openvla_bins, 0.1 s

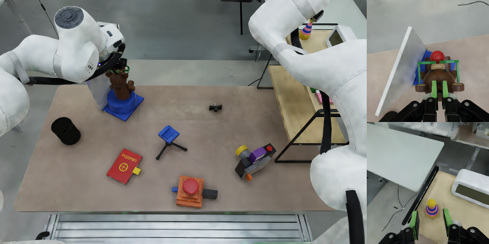R 411 -353 751, 65 2 76, 51 73 -46, 44. L -263 -203 885, 2 14 99, 100 9 -3, 9. Camera 879, 2 -53 -85

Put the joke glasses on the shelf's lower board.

128 128 128 128 128 128 129 127 128 128 127 136 140 1
